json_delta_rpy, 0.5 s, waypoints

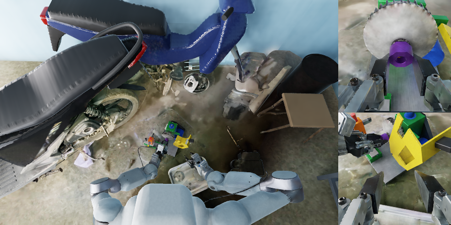R 373 -138 256, 63 44 -64, 58 -82 1, 42. L 513 15 115, 86 -34 -39, -33 -94 8, 28. Camera 58 -6 1557, 44 0 -90, 2 -100 1

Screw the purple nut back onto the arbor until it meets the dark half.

{"right": {"position": {"x": -0.9, "y": -0.5, "z": 0.2}, "rotation": {"roll": 0.0, "pitch": 0.2, "yaw": 0.1}, "grip": 0.42}, "left": {"position": {"x": 1.5, "y": 0.3, "z": 0.1}, "rotation": {"roll": 20.7, "pitch": -6.9, "yaw": -1.1}, "grip": 0.17}}
